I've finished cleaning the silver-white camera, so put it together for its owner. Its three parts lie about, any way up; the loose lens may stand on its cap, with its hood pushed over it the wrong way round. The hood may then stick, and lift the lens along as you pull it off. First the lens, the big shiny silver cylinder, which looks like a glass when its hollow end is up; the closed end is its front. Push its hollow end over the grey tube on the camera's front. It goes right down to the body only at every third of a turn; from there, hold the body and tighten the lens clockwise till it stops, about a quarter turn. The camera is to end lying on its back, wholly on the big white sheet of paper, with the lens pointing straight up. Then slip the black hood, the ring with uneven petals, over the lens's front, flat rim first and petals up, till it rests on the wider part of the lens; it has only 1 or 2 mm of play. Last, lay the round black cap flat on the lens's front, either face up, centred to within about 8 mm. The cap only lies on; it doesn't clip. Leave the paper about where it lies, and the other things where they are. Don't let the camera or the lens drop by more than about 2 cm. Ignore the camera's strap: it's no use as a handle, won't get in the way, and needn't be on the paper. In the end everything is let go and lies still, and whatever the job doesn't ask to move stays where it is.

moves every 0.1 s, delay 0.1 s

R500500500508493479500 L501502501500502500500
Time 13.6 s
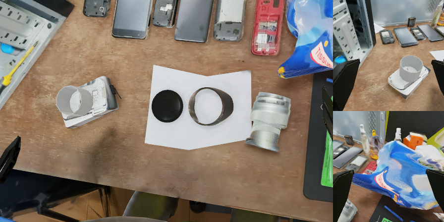C572 R522637272467528590594503534082e513643199 L385640257537528589592500461082e399650196

R500500500515487457500 L501504501500503500500
R500500500520482442500 L501506502501505500500
R498499501522480438500 L501506502501505500500e497494490
R498500501522480437500 L502506502501505500500e495492488
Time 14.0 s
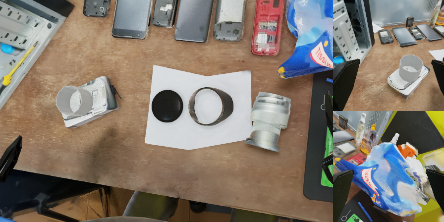C572 R522637272467527590572445543082e512643198 L384642257540528587591499459082e399649195

R498501500521480437500 L504504501501506499500
R497501500521480437500 L504503503503506499500
R498499499521480437500 L503504502502506499500
R499500498521480438500 L502504502502506500500e493492493
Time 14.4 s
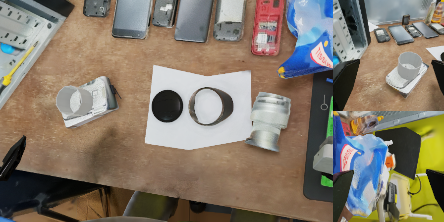C572 R522637273467528590503405530082e513643202 L385644258545526585589498454082e397647193

R499501498521481438500 L502505501501506500500e492490491
R495507495509486456500 L503504501502506499500
R492513491496492474500 L503503503503505499500
R489512491489496485500 L502503502502505500500
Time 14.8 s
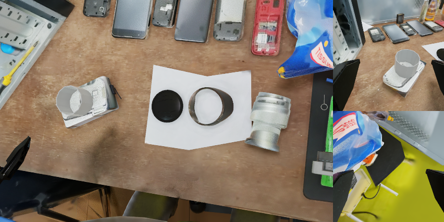C572 R521639271468533589447416512082e515643207 L386647259551526582586498448082e396645191

R486508495490496488500 L502503502501506500500e492493497
R485506496490496489500 L501504501501505500500e491491495
R485506496491496490500e508489483 L503503501502505499500
R485506496491496490500e509487484 L502503502503505499500
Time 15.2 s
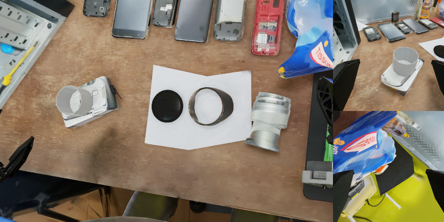C572 R517642269470550581435427521082e516640203 L387649259556525579582497443082e394644191

R486508496490497489500 L502503502502505499500
R485506497491497490500 L501503501502505500500e492493500
R486507496490498490500 L501504501501505500500e491492498
R485507495490497491500 L502503501502506499500
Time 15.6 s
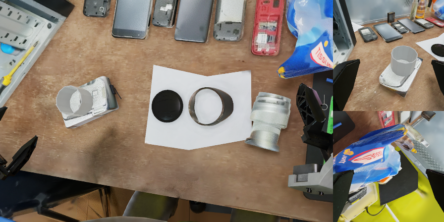C572 R512646267476564573425440527082e519637199 L387651259561525575578497438082e392644192

R486507495490497491500 L501502502503505499500
R486508494490497491500 L501502502502505499500
R486508494489498490500 L501502501502505500500e492493502
R486508494489498491500 L501503501502504500500e491492500
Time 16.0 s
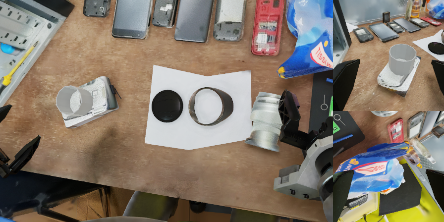C572 R508649265483575564417454532082e522633199 L388653260566524572574497433082e390642193

R486508494489498491500 L501502501503504499500
R486508494489497491500 L501502502503504499500
R486508494490497491500e515479510 L500502502502505499500
R486509493489498491500e516476513 L500502502502505500500e491494505
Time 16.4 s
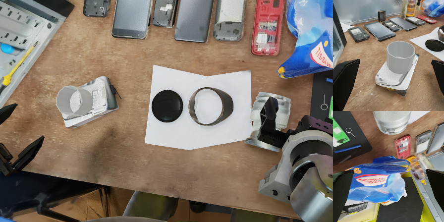C572 R504652262491585552411470533082e526629203 L388655261569522569571497429082e388641194

R487510493489499490500 L500503502502505500500e490493505
R487509495490499491500 L501502502502505499500
R488510493489499490500 L500502502502504499500
R489511492488499489500e507484531 L500502502503504499500
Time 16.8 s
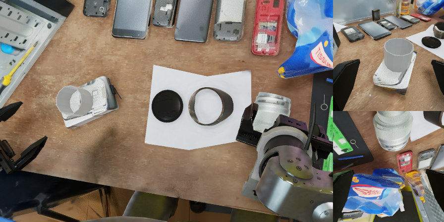C572 R499654261499590543407483534082e529624209 L389657261573522565567496426082e386640197

R490511491488499489500e507477534 L499502502503504499500
R491512491488500490500 L499503502502504500500e492493506
R490513490489500492500 L499503501501504500500e490491505
R492512490489500491500 L500501501502503499500
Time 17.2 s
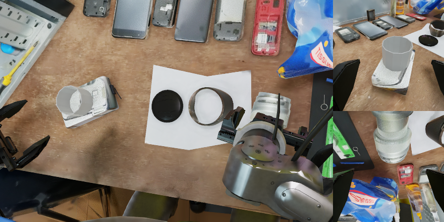C572 R494657259510595531405500531082e530616223 L389659261578521559561497421082e384640200

R495511490490500492500 L500501502502502498500
R497511489490501492500 L499499503503502500500
R497512488490501493500 L499499502502502500500
R496509491491500494500 L498499501502502500500e493493505
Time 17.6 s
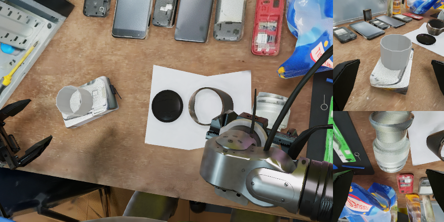C572 R492659258519595524405511529082e528611234 L390661262580519558559496419082e383639202

R497509490491500494500 L498499502502502500500e492492505
R498507494493501494500 L499498502503502500500
R498505496495501495500 L499499502
R499504497496501496500 L498497503
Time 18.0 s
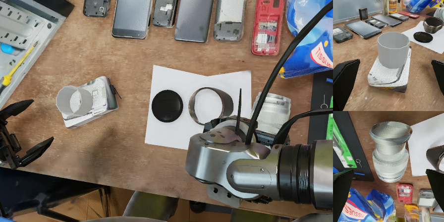C572 R490662255524596515406520527082e524608242 L390662262581519555556497417082e381638203

R499503498497501496500 L498497503502500500500
R498502499497500496500 L498497502502501499500e495494505
R498502500497500496500 L498498502e494493506
R498502500497500497500 L498497503502501499500
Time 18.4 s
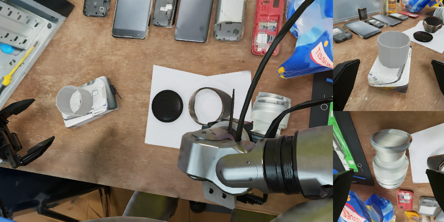C572 R489663254528595512406524525082e521607246 L390663262582519553555496417082e381638204

R497501501498500497500 L498498503
R497501501498500497500 L498497503
R497501502498500496500 L498497502503500500500
R497501501498500496500e487491513 L498497503503501500500
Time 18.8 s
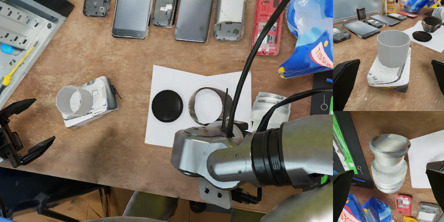C572 R488664253532595507407529523082e517607250 L390663262583518552554496416082e380637206

R497501502498500496500e486490513 L498498503e496496506
R497501500498500497500 L498499502e496495506
R499502500498501498500 L498497502
R498499503 L497497502
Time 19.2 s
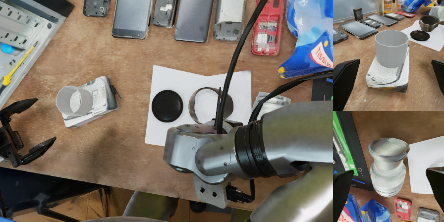C572 R487665252535594504408534521082e514605252 L391664262585518550552497414082e379636207

R499498504e495493504 L496496503
R498498504e495493504 L496496502
R499498503 L498496502
R498499502 L499497502
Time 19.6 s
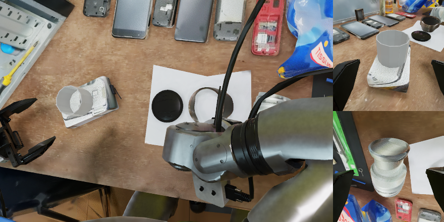C572 R487665252536593503409534522082e513604253 L390663262584518551553497415082e379636207

R498499503 L499498501
R499498503
R499499502
hold
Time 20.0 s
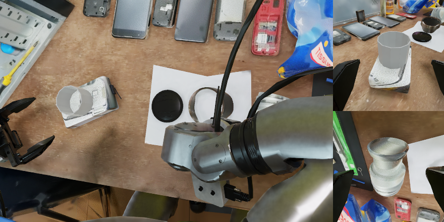C572 R487664253535593504408534522082e512604253 L390663262584517552553498415082e379636207

hold
hold
hold
R507512502500500498500
R513524504500500497500
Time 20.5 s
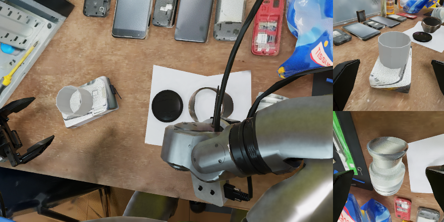C572 R487665253536593504409534522082e512604253 L390663262584517552553498415082e379636207

R515531504
R514530504e498508501
R510522503e496502503
R508514502
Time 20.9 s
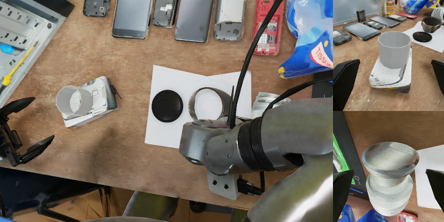C572 R492675254538593504409536522082e513607253 L390663262584517552553498415082e379636207

R505507500
R502503500
hold
hold
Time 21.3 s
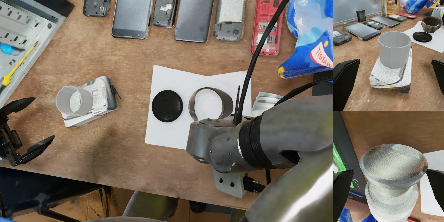C572 R493677254538592504410536522082e512607254 L390663262584517552553498415082e379636207

R500501500501499500460
R500501500501499500460
R500501499500499500463
R500500498499500500478
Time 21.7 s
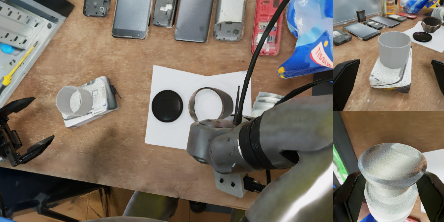C572 R493677255538592505409536522053e512607254 L390663262584517552553498415082e379636207

R500500498499500500478
R500500499499500500478
R500486499
R500472499
R491466501498504505490
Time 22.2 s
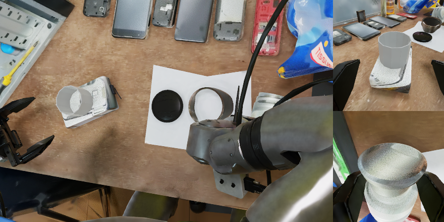C572 R493674254538592505409536522053e512606253 L390663262584517552553498415082e379636207

R481470502496507511490
R474477504495510516490e503480495
R470482507495511518490e502484496
R469485508494512518490
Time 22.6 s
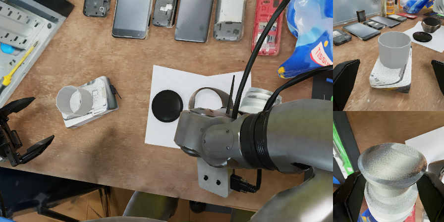C572 R486664255524597497407524529053e515598251 L390663262584517552553498415082e379636207

R469486509494513519490
R468484510495513519490
R467484510495513519490
R466484510494513519490
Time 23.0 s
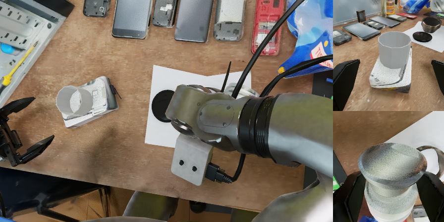C572 R476660257503599487409508541053e515597251 L390663262584517552553498415082e379636207

R466483510494514519490
R464482510494514519490
R464482510494514519490
R463482510494514519490
